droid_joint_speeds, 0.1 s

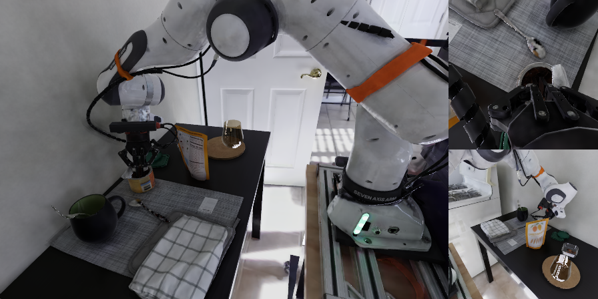R joints 7 50 -19 -83 43 111 33, 662 11 51, -15 45 -88, 90 43 6, 13. Camera 183 508 534, 28 -80 -54, -95 -31 -4

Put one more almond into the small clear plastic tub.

[0.06, -0.07, -0.04, -0.12, -0.01, 0.15, 0.00, 0.86]
